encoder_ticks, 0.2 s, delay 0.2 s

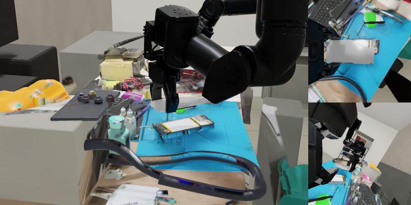R joints 23 -36 -8 -107 -43 53 83, 232 -204 224, 0 100 0, 50 0 -86, 93. L joints 0 14 -42 -108 -80 -6 -99, 269 30 93, 0 0 -100, -63 78 0, 76. Camera 56 1077 524, 21 -91 -37, -98 -22 0
2312,1634,1957,835,1562,2650,2997,93,2043,2207,1566,815,1140,1974,924,76

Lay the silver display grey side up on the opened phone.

2313,1632,1958,835,1560,2648,2995,94,2042,2190,1550,849,1122,1982,947,61
